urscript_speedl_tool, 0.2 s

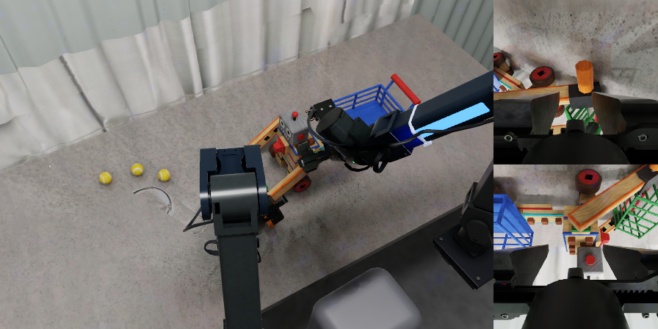R 158 860 677, -29 73 62, -90 0 -43, 79. L 37 966 567, 34 69 64, -77 59 -23, 39. Camera 1037, 0 81 59, 100 1 0

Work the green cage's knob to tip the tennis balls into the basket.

speedl(in_tool([0.011, 0.022, 0.010, -0.01, 0.00, 0.03]), a=5) # right
rq_move(14) # right
speedl(in_tool([0.042, 0.026, -0.009, 0.01, -0.08, -0.29]), a=5) # left
rq_move(139) # left
